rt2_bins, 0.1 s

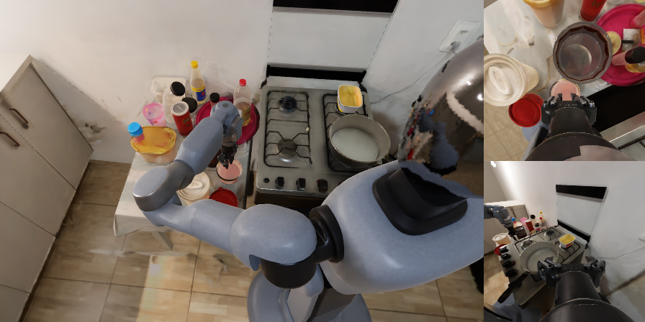R 303 -458 383, 75 31 -59, 39 -92 1, 102. L 490 187 83, 1 0 -100, 62 -79 0, 28. Camera -106 342 1113, 49 -18 -85, -33 -94 0

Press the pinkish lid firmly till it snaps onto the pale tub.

0 128 128 128 128 128 128 0 127 129 127 128 128 128 184
